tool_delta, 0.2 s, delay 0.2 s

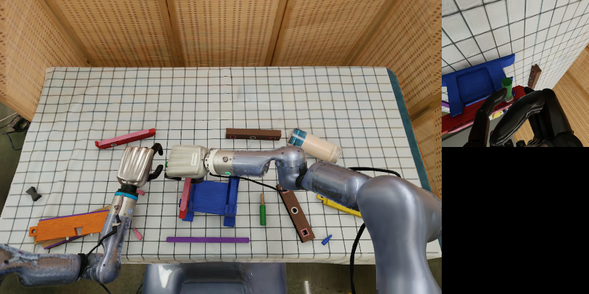R -99 682 181, -11 90 -43, -98 -3 19, 27, tips -22 99 108, -40 123 135, -40 85 90, -52 87 72, -66 87 59. L -181 716 248, 64 71 30, 5 -43 90, 27, tips 16 96 110, 39 120 136, 33 85 81, 45 87 64, 61 89 53. Camera 850, -1 93 38, 100 1 0

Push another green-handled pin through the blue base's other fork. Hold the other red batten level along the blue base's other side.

R511488482482511513507t500500499i500499500 L547523490508514485506t500500500i500500500
